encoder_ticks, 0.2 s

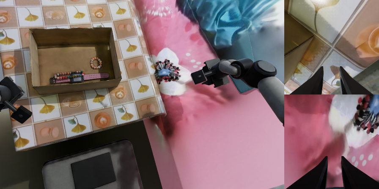R joints -58 89 -65 -90 -3 -14 -64, 349 -483 175, 0 1 -100, 100 7 0, 21. L joints -55 51 -74 -83 -41 -26 -31, 460 198 50, 23 -26 -94, -46 82 -34, 24. Camera 213 5 798, 19 -32 -93, -26 -93 27
1393,3059,1304,1028,2019,1890,1319,21,1419,2629,1207,1108,1580,1752,1700,24

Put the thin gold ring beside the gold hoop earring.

1393,3059,1304,1028,2019,1890,1319,21,1401,2698,1144,988,1593,1824,1696,24
